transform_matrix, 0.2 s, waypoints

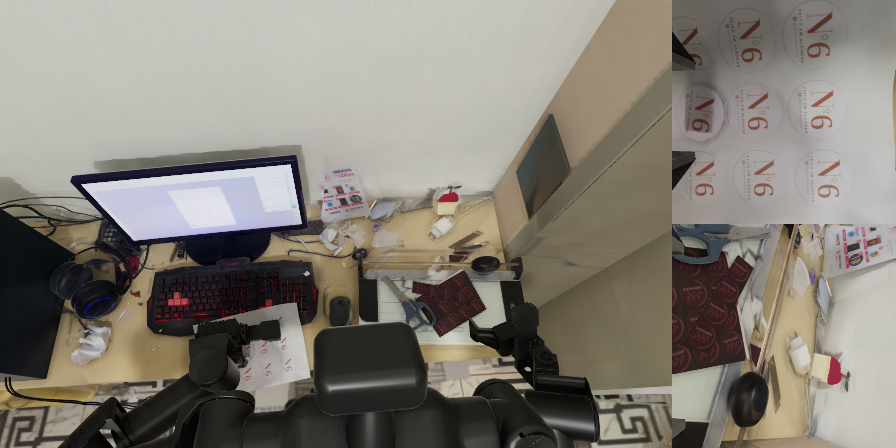R 251 -341 151, 78 19 -60, 25 -97 2, 107. L 220 300 42, 0 0 -100, -99 -11 0, 61. Camera 28 35 1166, 44 -1 -90, -6 -100 -2
right matrix: 0.577 0.249 0.778 0.251 0.162 -0.968 0.190 -0.341 0.800 0.016 -0.599 0.151; gripper: 0.107
left matrix: 0.105 -0.994 -0.001 0.220 -0.994 -0.105 0.001 0.300 -0.001 0.001 -1.000 0.042; gripper: 0.061

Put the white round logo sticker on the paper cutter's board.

left matrix: 0.109 -0.994 -0.015 0.220 -0.994 -0.109 -0.003 0.300 0.001 0.015 -1.000 0.032
